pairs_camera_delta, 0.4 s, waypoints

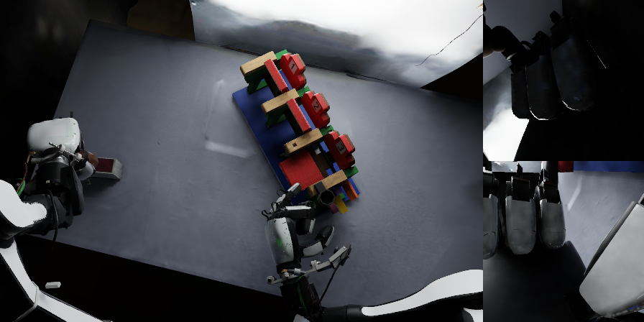R 153 105 864, 38 -34 86, 61 79 4, 89, tips 39 130 73, 43 12 81, 26 78 11, 41 75 -2, 54 74 -18. L -345 -8 877, 46 4 89, -36 -90 23, 28, tips 39 -98 75, 40 -43 78, 23 -72 15, 36 -75 1, 52 -72 -12. Camera 985, 0 -24 -97

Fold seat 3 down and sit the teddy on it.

R: position x=+0 y=+1 z=+1 rotation rx=-0.3 ry=+0.0 rz=-0.1 grip=+5 thumb thumb_x=+0 thumb_y=-1 thumb_z=+0 index index_x=+0 index_y=+1 index_z=+0 middle middle_x=+0 middle_y=+0 middle_z=+0 | L: position x=+61 y=+23 z=+3 rotation rx=-1.3 ry=+5.3 rz=-0.9 grip=-28
